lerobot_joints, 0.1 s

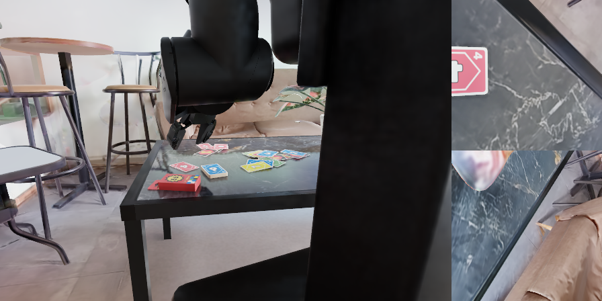R joints 36 -29 -62 -110 -16 26 78, 271 -544 242, 70 41 -58, 50 -87 0, 82. L joints 25 1 -6 -137 53 60 67, 304 181 68, 48 20 -85, 40 -92 1, 74. Camera -410 342 256, 89 -36 -27, -38 -93 0
{"right_j1.pos": 36.2, "right_j2.pos": -29.4, "right_j3.pos": -62.4, "right_j4.pos": -110.2, "right_j5.pos": -16.2, "right_j6.pos": 26.3, "right_j7.pos": 77.7, "right_grip.pos": 100, "left_j1.pos": 24.8, "left_j2.pos": 1.5, "left_j3.pos": -6.0, "left_j4.pos": -137.4, "left_j5.pos": 53.4, "left_j6.pos": 59.6, "left_j7.pos": 66.6, "left_grip.pos": 90}

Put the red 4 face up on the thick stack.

{"right_j1.pos": 36.2, "right_j2.pos": -29.4, "right_j3.pos": -62.4, "right_j4.pos": -110.2, "right_j5.pos": -16.2, "right_j6.pos": 26.3, "right_j7.pos": 77.7, "right_grip.pos": 100, "left_j1.pos": 26.1, "left_j2.pos": 2.4, "left_j3.pos": -7.5, "left_j4.pos": -137.3, "left_j5.pos": 54.8, "left_j6.pos": 57.8, "left_j7.pos": 68.9, "left_grip.pos": 88}
